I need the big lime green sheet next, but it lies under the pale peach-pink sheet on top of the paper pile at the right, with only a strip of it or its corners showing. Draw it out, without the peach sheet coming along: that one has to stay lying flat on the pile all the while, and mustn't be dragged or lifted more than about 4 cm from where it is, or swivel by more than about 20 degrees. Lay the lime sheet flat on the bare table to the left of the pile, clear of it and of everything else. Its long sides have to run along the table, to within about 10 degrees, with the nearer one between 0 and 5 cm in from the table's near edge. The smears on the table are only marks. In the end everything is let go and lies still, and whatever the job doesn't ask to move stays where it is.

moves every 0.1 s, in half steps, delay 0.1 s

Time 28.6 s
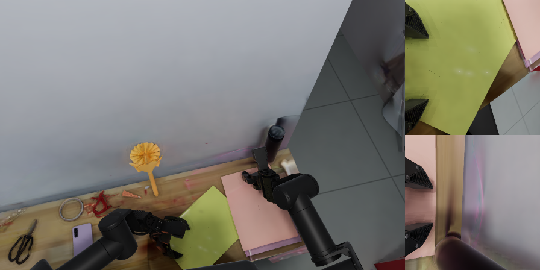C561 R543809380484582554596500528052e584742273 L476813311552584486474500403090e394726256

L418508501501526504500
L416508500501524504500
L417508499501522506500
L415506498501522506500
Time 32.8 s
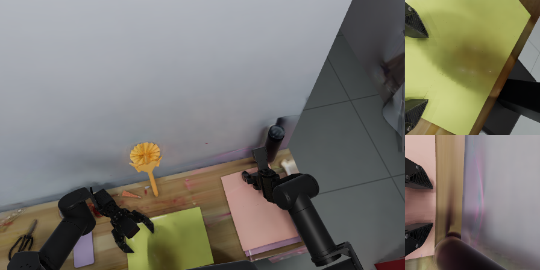C561 R543809380484582554596501528052e584742273 L439814311538585464431500428090e395721266

L495500507
L495500507
L500500500500500500500
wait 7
R500490500 L500492500
R500480500 L500482500
R501452494500500500540 L498458500500500500517
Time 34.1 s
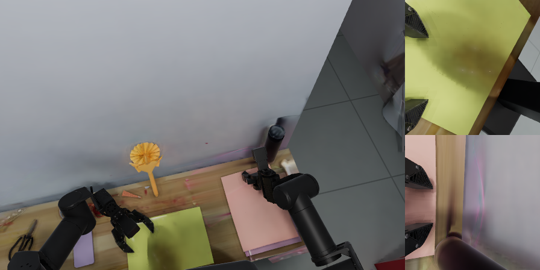C561 R543808379484583554596500528052e584742273 L439813311538585464431500428090e394721265

R504426491502500500540 L496438501502500500518
R506410479504500503540 L492422499504500499514
R509408461504500503528 L489412492502500498506
R512416449504502503517 L483416484
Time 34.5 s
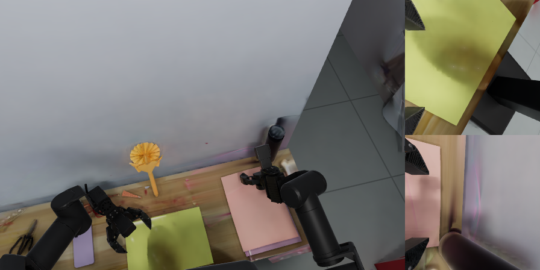C561 R544797375484584553596500528091e584742272 L438803309538585463431500428106e389716262

R513426443504502503508 L483420483
R510450457e516502479 L484440487
R513468476 L489460494
R512484490 L496480501
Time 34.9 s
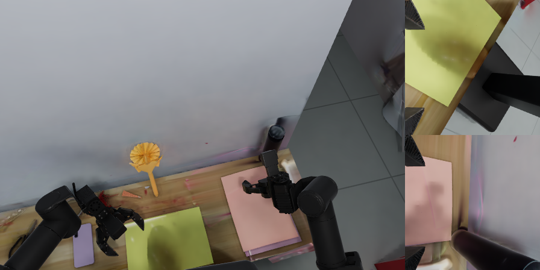C561 R545783363483583553596501528108e585745266 L435788304538585463431500428107e382708255

R504492501 L499490506
R504496503 L501492506
R501494504 L501492506
R501494504 L499494506
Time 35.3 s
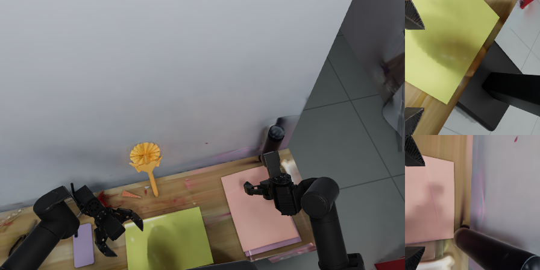C561 R546782362483583553596501528108e585745265 L435787304538585463431500428107e381707254

R501494504 L499494508
R499494504 L499494506
R500496502 L499496504
hold
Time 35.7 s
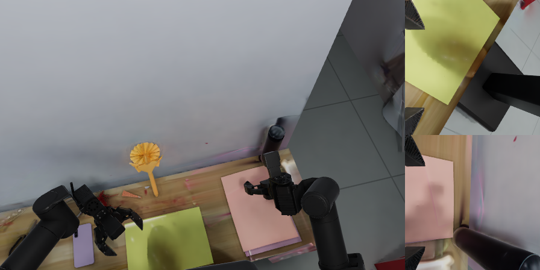C561 R546781363483583554596501528108e585745265 L434787304538585464431500428107e381707254

hold
hold
hold
hold
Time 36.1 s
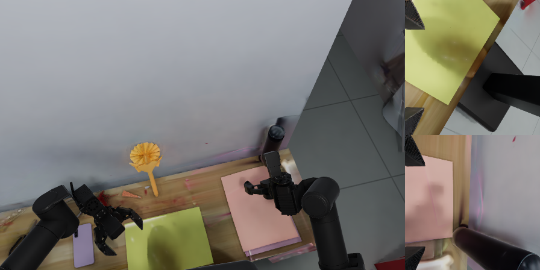C561 R546781363483582554596501528108e585745265 L434786305538585464431500428107e381707254

hold
hold
hold
hold
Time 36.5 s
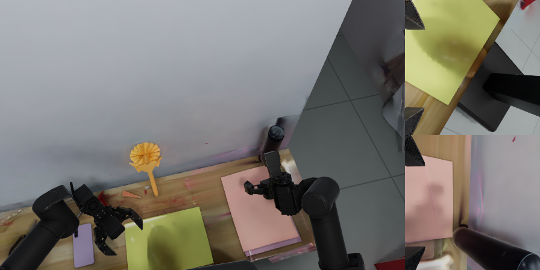C561 R546781363483582554596501528108e585745265 L434786305538585464431500428107e381706254

hold
hold
hold
hold
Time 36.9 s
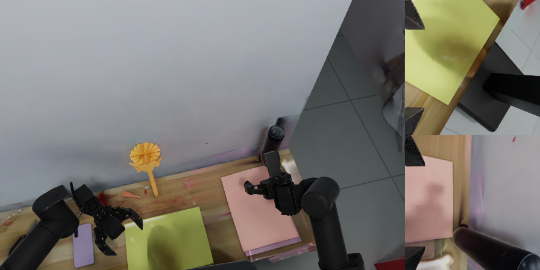C561 R546781363483582554596501528108e585745265 L434786305538585464431500428107e381706254

done
